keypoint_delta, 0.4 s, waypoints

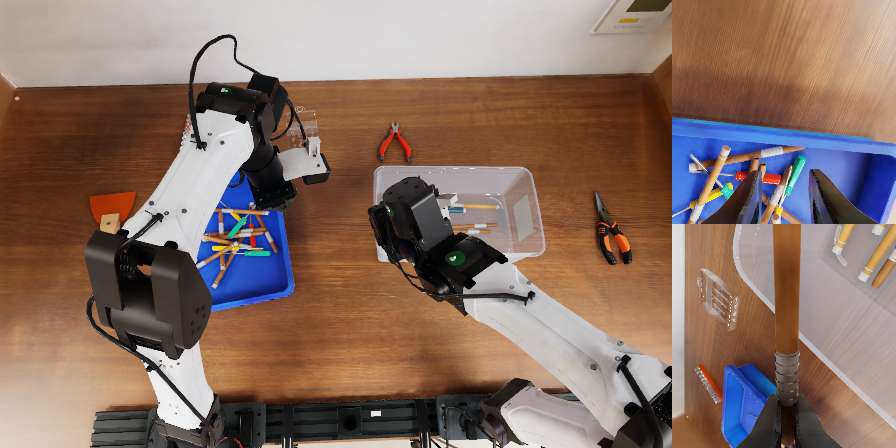R 80 646 275, -29 72 63, 34 69 -64, 8. L -91 652 300, 17 98 -7, 35 -13 -93, 24. Camera 794, 1 93 37, 100 -1 0

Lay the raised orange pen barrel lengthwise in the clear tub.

R607480584558555448542534447 L440527506438513546476488560
